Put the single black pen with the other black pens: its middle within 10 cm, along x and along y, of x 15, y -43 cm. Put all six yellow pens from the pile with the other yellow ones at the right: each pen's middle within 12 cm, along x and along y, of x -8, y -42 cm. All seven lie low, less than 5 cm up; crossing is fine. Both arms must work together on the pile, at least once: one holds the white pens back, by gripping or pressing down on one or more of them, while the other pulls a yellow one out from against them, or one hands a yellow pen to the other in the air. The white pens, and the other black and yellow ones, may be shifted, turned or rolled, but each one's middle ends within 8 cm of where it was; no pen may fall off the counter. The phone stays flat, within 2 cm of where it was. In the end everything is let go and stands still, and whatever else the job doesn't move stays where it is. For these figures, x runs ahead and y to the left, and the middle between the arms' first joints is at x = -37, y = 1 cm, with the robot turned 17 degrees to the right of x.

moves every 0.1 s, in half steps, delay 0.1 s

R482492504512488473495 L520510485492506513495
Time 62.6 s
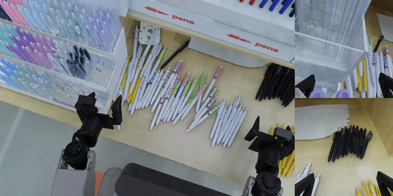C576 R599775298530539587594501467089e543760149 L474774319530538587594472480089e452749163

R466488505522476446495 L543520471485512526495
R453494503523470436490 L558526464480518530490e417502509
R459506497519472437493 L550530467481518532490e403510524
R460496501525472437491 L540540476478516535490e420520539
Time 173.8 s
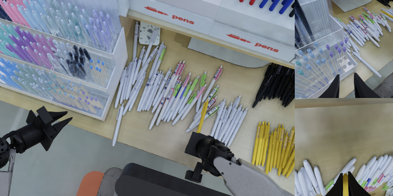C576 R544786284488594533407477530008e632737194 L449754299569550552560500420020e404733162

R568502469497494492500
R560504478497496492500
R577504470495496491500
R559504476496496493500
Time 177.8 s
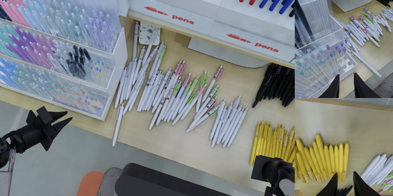C576 R589779267499596527402493521023e654696171 L449754299569550552560500420020e404733162

hold
hold
hold
hold
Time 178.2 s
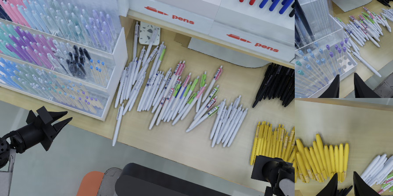C576 R589779267499596527402493521023e654696171 L449754299569550552560500420020e404733162

done
